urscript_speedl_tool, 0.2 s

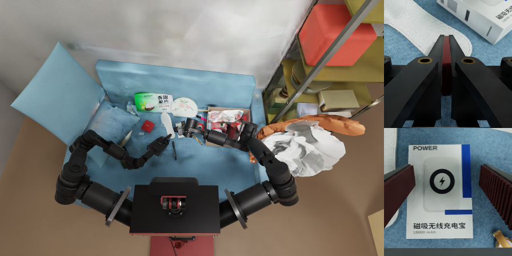R -40 1431 747, -10 82 57, 98 -2 20, 67. L -134 1467 688, 43 52 74, 86 0 -51, 0. Camera 1491, 2 89 46, 100 -2 0

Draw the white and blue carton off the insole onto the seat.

speedl(in_tool([-0.012, -0.009, -0.005, 0.01, -0.03, 0.00]), a=5) # right
rq_move(1) # right
speedl(in_tool([0.001, 0.001, -0.004, 0.00, 0.00, 0.00]), a=5) # left
rq_move(255) # left
